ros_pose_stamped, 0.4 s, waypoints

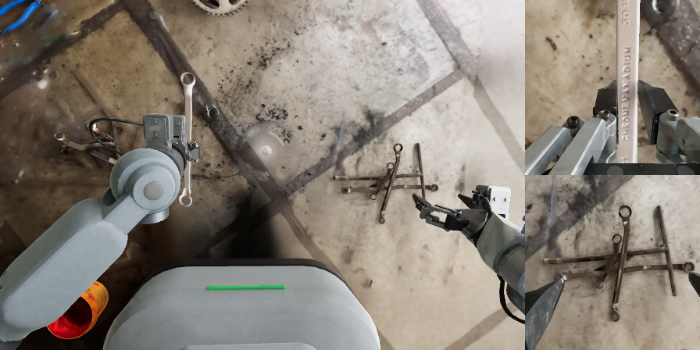R 233 -408 206, 36 0 -93, 1 -100 0, 101. L 344 146 80, 26 -1 -97, -2 -100 0, 17. Camera 297 3 789, -4 -6 -100, 1 -100 6
right_pose: {position: {x: 0.2332, y: -0.4078, z: 0.2057}, orientation: {x: 0.983, y: 0.003, z: 0.183, w: 0.001}}
right_gripper: {position: 0.1014}
left_pose: {position: {x: 0.3436, y: 0.1455, z: 0.0802}, orientation: {x: 0.991, y: -0.008, z: 0.131, w: 0.002}}
left_gripper: {position: 0.0169}

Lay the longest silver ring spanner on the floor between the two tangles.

right_pose: {position: {x: 0.2331, y: -0.4079, z: 0.2056}, orientation: {x: 0.983, y: 0.004, z: 0.182, w: 0.001}}
left_pose: {position: {x: 0.3501, y: 0.1133, z: 0.0347}, orientation: {x: 0.992, y: 0.004, z: 0.122, w: 0.000}}
left_gripper: {position: 0.0000}
